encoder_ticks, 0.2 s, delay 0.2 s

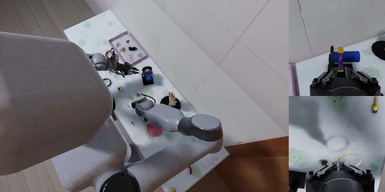R joints -161 -84 80 102 -90 18 -22, 274 179 55, 7 50 -86, -99 15 0, 3. L joints 105 -29 -37 -111 -48 10 8, 401 334 128, 72 -33 -61, -42 -91 0, 19. Camera 107 -174 1105, 21 31 -93, 83 -56 0
213,1091,2953,3205,1020,2252,1803,3,3239,1721,1623,790,1499,2161,2136,19

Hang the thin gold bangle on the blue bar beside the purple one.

243,1118,2925,3226,971,2216,1799,0,3239,1721,1623,790,1499,2161,2136,18
